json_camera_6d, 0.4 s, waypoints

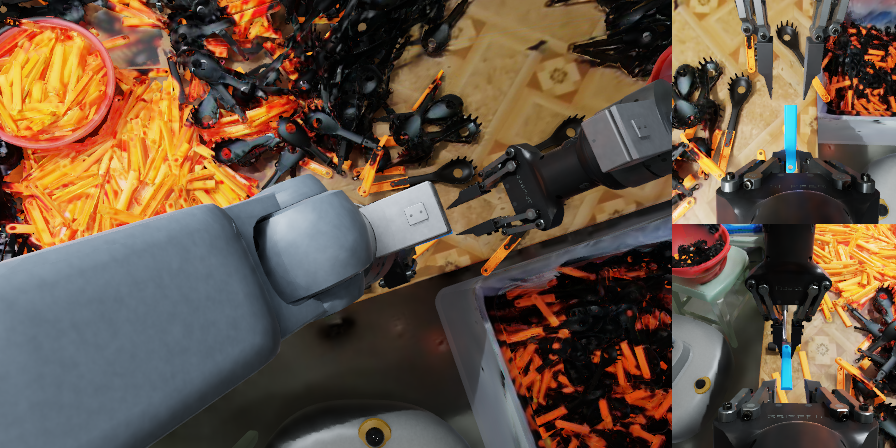R 145 -6 591, -54 32 78, -33 -93 15, 30. L 91 24 629, 38 2 92, 33 93 -16, 12. Camera 736, 0 -17 -99
{"right": {"position": [0.145, -0.006, 0.591], "rotation": [-0.774, 0.180, -0.608, -0.334, -0.931, 0.150], "gripper": 0.030}, "left": {"position": [0.091, 0.024, 0.629], "rotation": [0.864, -0.364, -0.349, 0.328, 0.931, -0.159], "gripper": 0.012}}

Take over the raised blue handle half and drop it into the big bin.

{"right": {"position": [0.128, 0.010, 0.623], "rotation": [-0.776, 0.179, -0.605, -0.333, -0.931, 0.152], "gripper": 0.030}, "left": {"position": [0.091, 0.024, 0.629], "rotation": [0.864, -0.363, -0.349, 0.328, 0.931, -0.158], "gripper": 0.000}}
